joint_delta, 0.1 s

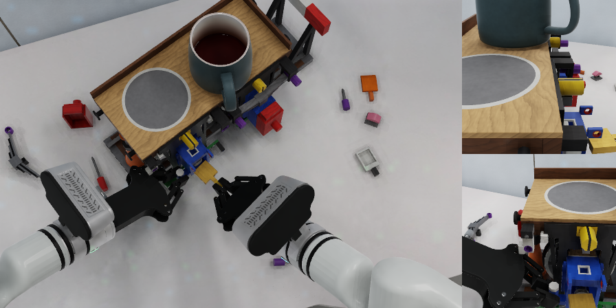R joints 14 106 -148 -99 -20 42 58, 372 -38 80, 69 38 -61, 48 -88 0, 6. L joints -32 -108 123 36 45 47 -64, 410 18 61, 34 -82 -47, -92 -39 0, 11. Camera 166 10 922, 28 -9 -96, -29 -96 0

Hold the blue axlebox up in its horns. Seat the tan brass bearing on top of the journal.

R500500500500500500500494 L501503502503502498498489
